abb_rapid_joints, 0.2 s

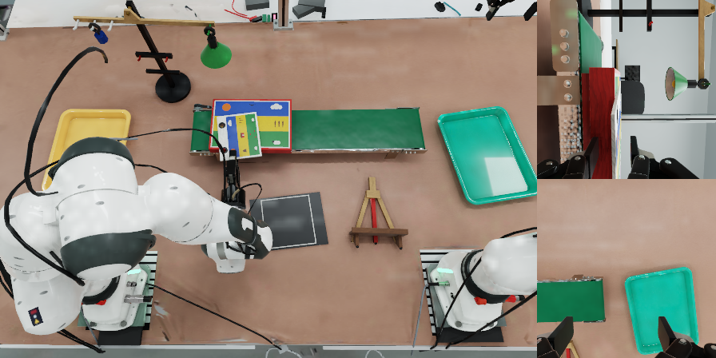R joints -5 7 3 -90 -1 94 1, 587 -542 409, -4 0 -100, -4 -100 0, 88. L joints -67 32 -10 -141 106 86 97, 358 165 116, 100 1 1, -1 0 100, 36. Camera -39 29 1042, 32 3 -95, -1 -100 -3
T_ROB_R: MoveAbsJ [-4.8,6.6,3.3,-89.8,-0.8,94.1,1.5], vmax, fine, tool0;
T_ROB_R: g_MoveTo 88.4;
T_ROB_L: MoveAbsJ [-66.5,32.4,-9.6,-141.4,105.6,86.3,97.3], vmax, fine, tool0;
T_ROB_L: g_MoveTo 36.1;

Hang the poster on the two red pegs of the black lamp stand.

T_ROB_R: g_MoveTo 88.3;
T_ROB_L: MoveAbsJ [-66.3,32.5,-9.6,-141.1,105.5,86.4,97.6], vmax, fine, tool0;
T_ROB_L: g_MoveTo 0.0;
